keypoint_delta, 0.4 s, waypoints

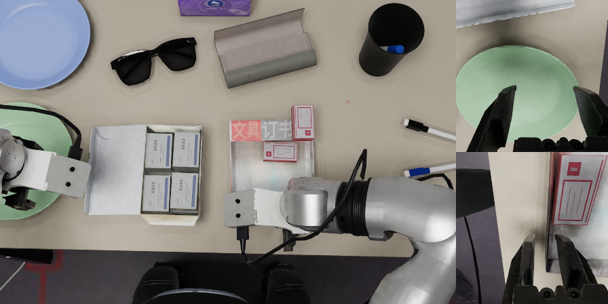R 96 885 112, 1 100 0, -3 0 100, 19. L -278 826 160, 0 100 -1, -19 -1 -98, 57. Camera 905, 0 97 24, 100 0 0

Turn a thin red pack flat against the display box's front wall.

R499442501505501462493501541 L500500500501500504499500495
